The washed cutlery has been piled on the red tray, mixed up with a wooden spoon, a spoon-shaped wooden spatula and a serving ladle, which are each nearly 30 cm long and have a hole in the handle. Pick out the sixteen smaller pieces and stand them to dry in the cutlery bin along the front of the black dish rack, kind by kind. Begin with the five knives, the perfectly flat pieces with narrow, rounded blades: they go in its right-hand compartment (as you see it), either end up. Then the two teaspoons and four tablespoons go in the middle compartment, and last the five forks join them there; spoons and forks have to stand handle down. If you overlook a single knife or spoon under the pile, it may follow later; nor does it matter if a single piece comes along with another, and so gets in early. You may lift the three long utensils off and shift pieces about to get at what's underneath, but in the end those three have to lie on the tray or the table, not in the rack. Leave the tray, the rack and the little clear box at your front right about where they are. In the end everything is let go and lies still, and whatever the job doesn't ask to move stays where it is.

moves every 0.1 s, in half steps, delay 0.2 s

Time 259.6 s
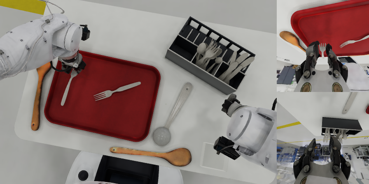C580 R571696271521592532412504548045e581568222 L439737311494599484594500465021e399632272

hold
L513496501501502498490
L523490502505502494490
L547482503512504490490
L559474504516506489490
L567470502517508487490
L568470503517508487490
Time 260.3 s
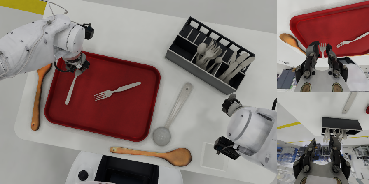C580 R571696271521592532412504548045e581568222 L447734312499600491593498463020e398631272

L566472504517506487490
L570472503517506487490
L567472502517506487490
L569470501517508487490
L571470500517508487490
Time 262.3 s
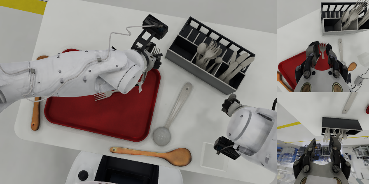C580 R571696271521592532412504548045e581568222 L516704317545577546578491439020e412637273

L567474502517506487490
L566476500517506487490
L566474500515506487490
L566476500516506489490
L567474502518506489490e542520488
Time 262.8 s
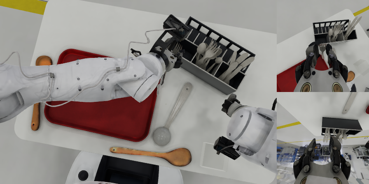C580 R571696271521592532412504548045e581568222 L533697318555563554574492433020e421640272

L566476500515506487490e542522486
L566478500515506487490
L567476502518506489490
L567480502516506489490
L567484502515506487490
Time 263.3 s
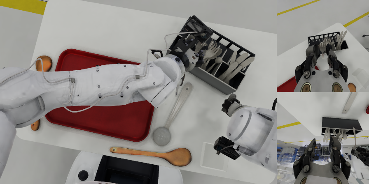C580 R571696271521592532412504548045e581568222 L550689319565547560570496428020e432643270

L552502500514506490490
L538522495510504493490
L514550492
L501568487
L490576488
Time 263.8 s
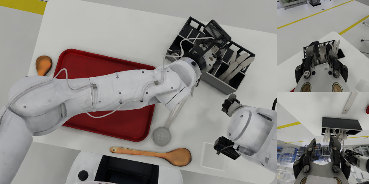C580 R571696271521592532412504548045e581568222 L562690319571535562566498425020e442647265

L490574486
L492564488
L493554490
L496536493
L496526493
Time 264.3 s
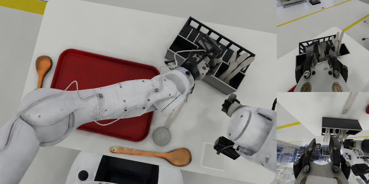C580 R571696271521592532412504548045e581568222 L560706317570535562566498425020e444652260

L499512496500500500526
L501506496500500500526
L501502498500500500521
L501502498500500500505
hold
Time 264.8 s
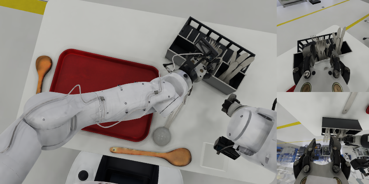C580 R571696271521592532412504548045e581568222 L560709317570535562566498425044e445654259

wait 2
L491494492
L485488485
L469466473
L458446464
L466442468
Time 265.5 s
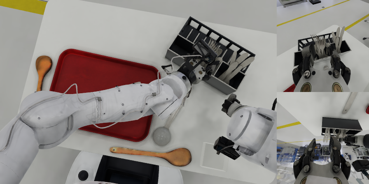C580 R571696271521592532412504548045e581568222 L555705313569536562567499426045e439653261

L478450473
L488472487
L496490495e489504497
Le496508495
hold
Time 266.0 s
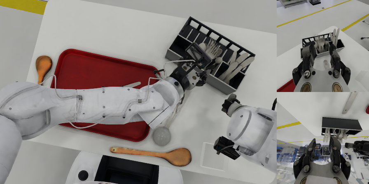C580 R571696271521592532412504548045e581568222 L551697309570535562566499425045e430652264

hold
hold
L487504499497502503500
L478510496495502506500
L459518495495504510500
L447526488493506512500
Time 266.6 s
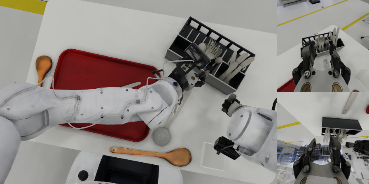C580 R571696271521592532412504548045e581568222 L549698308570538561566499425045e427652265

L437530489494506514500
L438530487492506515500
L438530487492506515500
L436528487492506515500
L435530485492506515500
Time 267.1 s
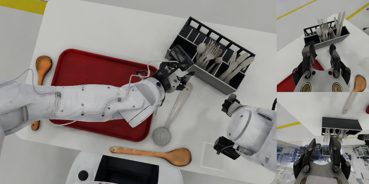C580 R571696271521592532412504548045e581568222 L534706305568550554562501421045e416648267

L436530487492506515500
L438530487492506515500
L437530489492506515500e455490494
L436530487492506515500e457490494
L436530487492506515500
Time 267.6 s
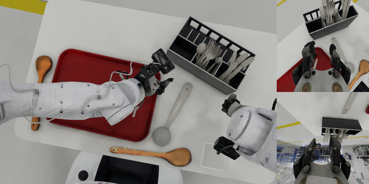C580 R571696271521592532412504548045e581568222 L518714301563563546557503418045e405644268

L437530485492506515500
L437528489492506515500
L436530487492506515500
L435530490492506515500
L436530487492506515500
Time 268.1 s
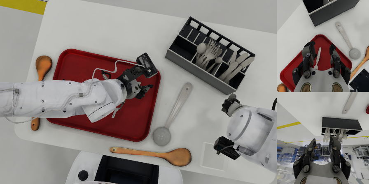C580 R571696271521592532412504548045e581568222 L502721298556574537552504415045e395640266

L435530490492504517500
L436530487492506517500
L436530487492506515500
L443526491492506515500
L450522492492506515500
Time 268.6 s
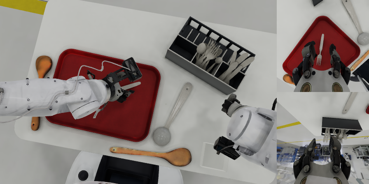C580 R571696271521592532412504548045e581568222 L484730294546585527546504411045e389636265

L462516496494506514500e493496496
L466516497494504514500e498498499
L475512499492504515500
L474512497492506517500
L482508501494506514500
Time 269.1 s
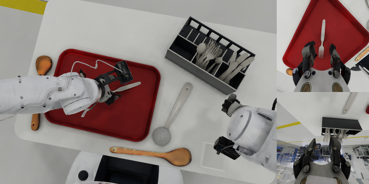C580 R571696271521592532412504548045e581568222 L475734292536591519541503409045e387634265

L483508499492506515500
L492504500496504509500
L494502502496504507500
L489506499493506512500
L492504502496504509500
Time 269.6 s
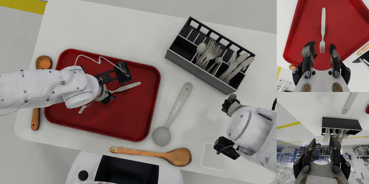C580 R571696271521592532412504548045e581568222 L472736291527596512537501407045e390633267

L494504502496504507500
L489506499493504512500
L492504500495504512500
L496502501496504507500
L496502501
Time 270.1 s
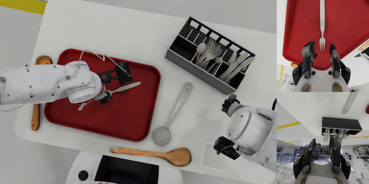C580 R571696271521592532412504548045e581568222 L469737290518598506533500406045e393633269

hold
hold
hold
L501510502
L500518500
L499536498
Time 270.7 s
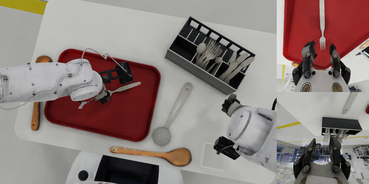C580 R571696271521592532412504548045e581568222 L469738291517598505532499405045e395634269

L499550498
L498552499
L497546497
L498532499
L499522498
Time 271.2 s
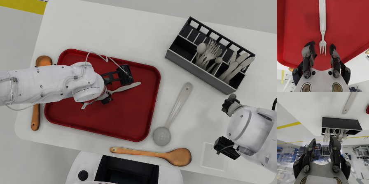C580 R571696271521592532412504548045e581568222 L469748291517598505532499405045e398637269

L500512500
L499508498
L499506498502500499460
L501504498502500499460
L501502496500500500468
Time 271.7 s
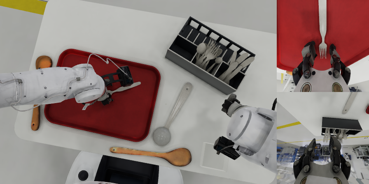C580 R571696271521592532412504548045e581568222 L469751291517598506533500405027e399639269

L501502496500500500480
L501502496500500500480
L501502496498500501480
L499492496
L499484496
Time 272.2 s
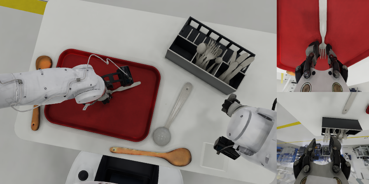C580 R571696271521592532412504548045e581568222 L469750291516598506533500405021e398638269

L501456502
L500434508
L503436512
L503450510
L502472506
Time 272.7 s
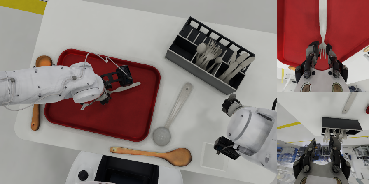C580 R571696271521592532412504548045e581568222 L468741290516599505532499405021e396635269

L502486506
L499496504
L500496506
L500496506
L500496506
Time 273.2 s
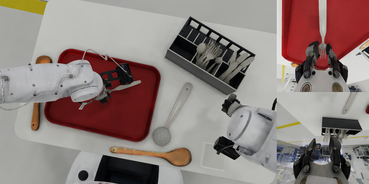C580 R571696271521592532412504548045e581568222 L469738290516599505532499405021e394633270

L499498504
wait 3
L507494504505506503490
L517490508507512504490
L536482508513522509490
L543478511518528512490
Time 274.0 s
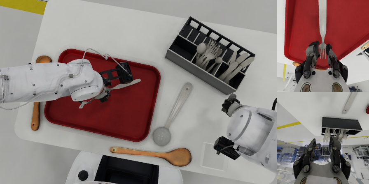C580 R571696271521592532412504548045e581568222 L470737292515599507530503404021e397632271

L551474512520530513490
L549474513521532515490
L552472514520532513490
L549472517520532513490
L547474518521532515490
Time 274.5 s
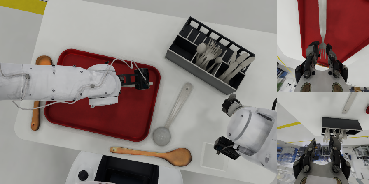C580 R571696271521592532412504548045e581568222 L481730295507597521503521402021e409629275

L549474517521532515490
L549474517521532515490
L549472517521532515490
L548474515520532513490
L549474517520530513490
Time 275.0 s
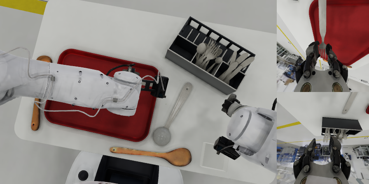C580 R571696271521592532412504548045e581568222 L492723300502593538473537411021e423625278

L547474518521530515490
L549472517521532515490
L549472517521532515490
L549472517523530514490
L549472517523530514490
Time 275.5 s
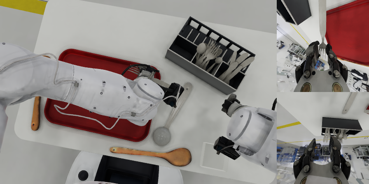C580 R571696271521592532412504548045e581568222 L504717304504585553445546430020e436620278

L548472515521532515490
L549472517521532515490
L549472517521532515490
L548474515521530515490
L549472517521530515490
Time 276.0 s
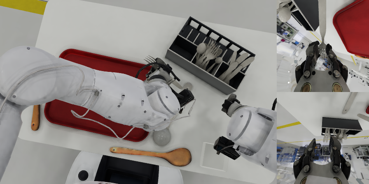C580 R571696271521592532412504548045e581568222 L516709308510575566423548457020e447616275

L549472517521532515490
L547472518523532514490
L546472516523530514490
L548472515521530515490e518498491
L549472517521530515490e512502492
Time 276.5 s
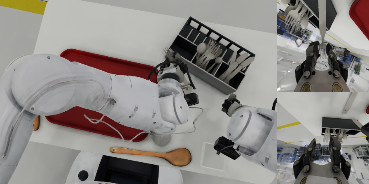C580 R571696271521592532412504548045e581568222 L528703312521563575410543489020e455612272

L548476513518530513490
L549476511518530513490
L547472518523530514490
L547472518523530514490e510498493
L546472516521530515490e505500496
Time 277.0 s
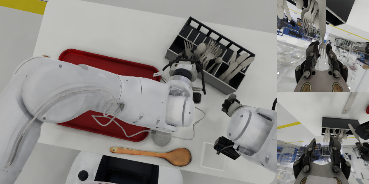C580 R571696271521592532412504548045e581568222 L541696316535553577407530521020e460610270

L544478514518528513490
L546480516521530515490
L549482517523530514490
L547484518523530514490e510510493
L534502511518524512490e501526498
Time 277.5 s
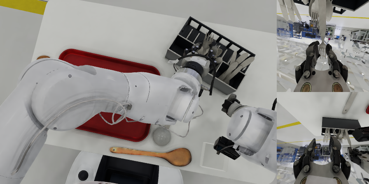C580 R571696271521592532412504548045e581568222 L555689320551543574416510553020e464610267

L519524507510516507490
L507550496506508505490
L499564490
L495574483e490572495
L494570485e486574494
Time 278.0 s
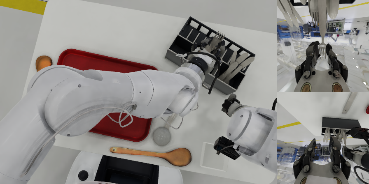C580 R571696271521592532412504548045e581568222 L558697321557540572421501562020e465617265

L489564491
L491552492
L498534492
L500522492
L503510495501502502526e490518501
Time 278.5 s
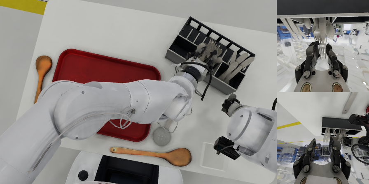C580 R571696271521592532412504548045e581568222 L556709319556541572421502561020e464628263

L503504495501502502526e488514503
L496504499498498499521
L499502498500500500505
L501504496
L501504496
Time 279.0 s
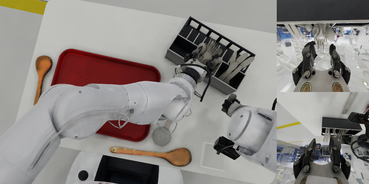C580 R571696271521592532412504548045e581568222 L556710319557540572421501561044e463631263

hold
L495492491
L489486484
L475462472
L466442462
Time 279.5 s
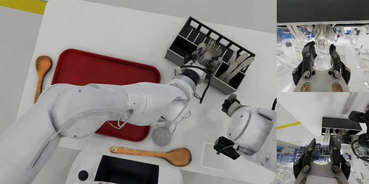C580 R571696271521592532412504548045e581568222 L556709317557540572421501562044e461629264

L473440464
L481450470e466468526
L490474486e477486515
L497490497
L498498501
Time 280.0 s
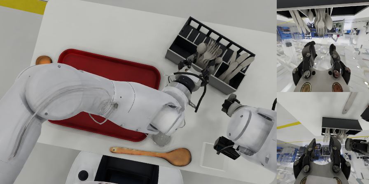C580 R571696271521592532412504548045e581568222 L550698309557541572421501562044e455621271

hold
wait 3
L488500501
L478500502
L456504504
L438506503
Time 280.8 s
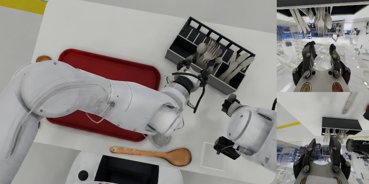C580 R571696271521592532412504548045e581568222 L547698310557540572421501562044e451620273

L428510504
L428508502e461476517
R500500500500500500540 L428508504e465472514
R500500500500500500540 L428506504
R500500500500500500540 L426508505
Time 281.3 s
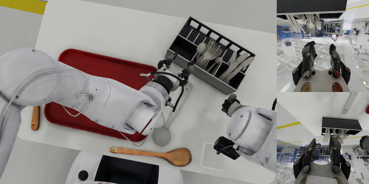C580 R571696271521592532412504548056e581568222 L531699311557540572421501562044e441617277

R500500500500500500540 L428508502
R500500500500500500533 L428508504
R500500500500500500519 L428508504
R500500500500500500506 L428508504
L428508502e464482504
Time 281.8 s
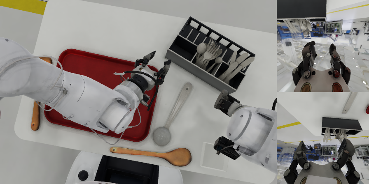C580 R571696271521592532412504548119e581568222 L513700312557540572421501562044e430613280

L426508503498500501540e463482502
L426510505498500501540
L425508507501500502540
L426508505501500502540
L426508505500498500532
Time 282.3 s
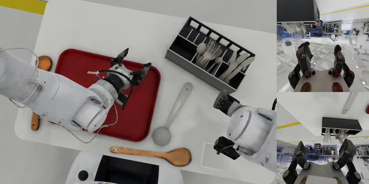C580 R571696271521592532412504548119e581568222 L496702313557540571422501562088e420610280

L426508505498498501518
L428508504498500501505
L435506504
L453506503
L463504502
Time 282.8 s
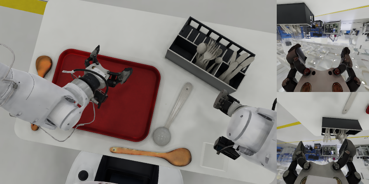C580 R571696271521592532412504548119e581568222 L478703314558540571422502562119e410607279

L467502501
L467504501
L473504501
L478504502
L485502500
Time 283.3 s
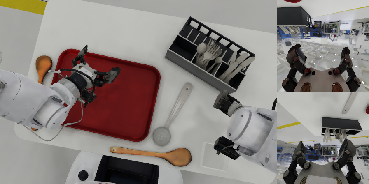C580 R571696271521592532412504548119e581568222 L471704314557541571422502562119e406606278

L488502501
L486500502
L482502501
L484502501
L490502501
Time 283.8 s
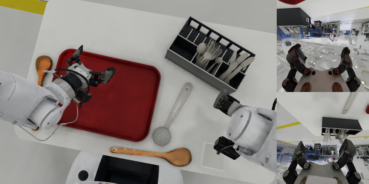C580 R571696271521592532412504548119e581568222 L467704314557540571422502562119e404605278

L496500501
hold
hold
hold
hold
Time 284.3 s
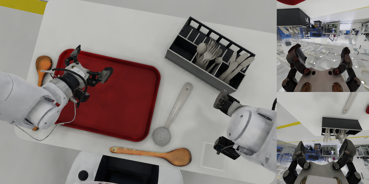C580 R571696271521592532412504548119e581568222 L466704314557541571422502562119e403605278

hold
hold
hold
hold
hold
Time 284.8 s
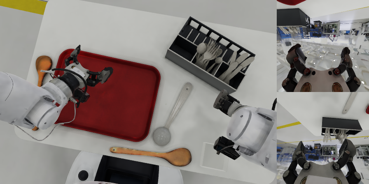C580 R571696271521592532412504548119e581568222 L466704314557541571422502562119e403605278

hold
hold
hold
hold
hold
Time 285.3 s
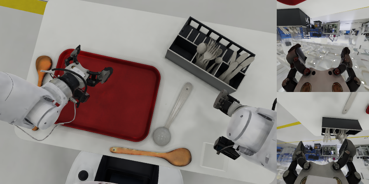C580 R571696271521592532412504548119e581568222 L466704314557541571422502562119e403605278

done
